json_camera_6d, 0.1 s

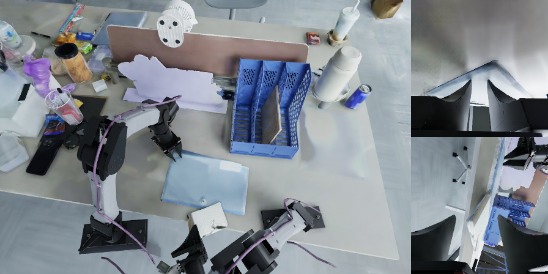R -35 337 815, -32 -61 73, -16 -72 -68, 71. L -119 78 949, 15 62 77, 79 -55 29, 25. Camera 874, -2 -50 -86
{"right": {"position": [-0.035, 0.337, 0.815], "rotation": [-0.936, 0.327, -0.132, -0.156, -0.721, -0.675], "gripper": 0.071}, "left": {"position": [-0.119, 0.078, 0.949], "rotation": [-0.601, -0.565, 0.565, 0.786, -0.548, 0.287], "gripper": 0.025}}

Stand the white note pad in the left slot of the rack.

{"right": {"position": [-0.038, 0.337, 0.814], "rotation": [-0.937, 0.315, -0.150, -0.138, -0.729, -0.670], "gripper": 0.069}, "left": {"position": [-0.120, 0.091, 0.957], "rotation": [-0.605, -0.557, 0.569, 0.786, -0.531, 0.316], "gripper": 0.025}}
